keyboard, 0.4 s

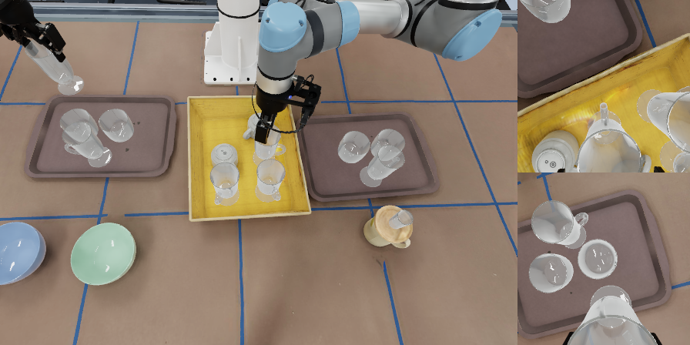R -512 566 581, 0 100 0, -97 0 24, 73. L 57 634 423, 0 100 0, -33 0 -95, 87. Camera 809, 5 91 42, 100 -5 0

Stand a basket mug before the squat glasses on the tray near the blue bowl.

R> f23 x40 L> a1 f8 s1
